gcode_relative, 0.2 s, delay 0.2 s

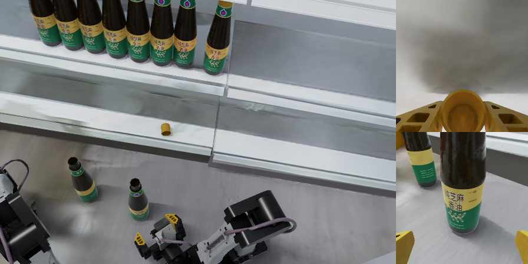R 160 -6 93, 95 20 -25, 20 -98 1, 93. L 293 362 24, -44 6 -89, -14 -99 0, 33. Camera -130 81 1108, 46 -30 -84, -41 -91 10

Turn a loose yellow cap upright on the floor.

T1 G91 G1 X0.0 Y0.0 Z0.0 A0.0 B0.0 C0.0 S94.0
T2 G91 G1 X0.0 Y0.0 Z0.0 A0.0 B0.0 C0.0 S53.8
